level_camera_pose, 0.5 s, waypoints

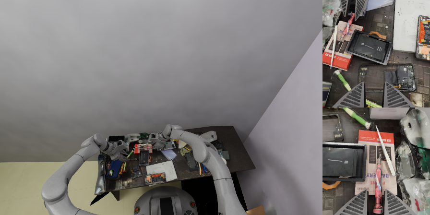R -74 1229 695, -42 89 15, -3 -17 98, 24. L -257 1152 559, 40 91 14, 33 0 -95, 29. Camera 1289, 0 74 68, 100 0 0
R481807424458589515497483598024 L436788390540591514533500405029

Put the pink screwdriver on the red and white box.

R484801424457589516498482598030 L436788390540591514533500405030
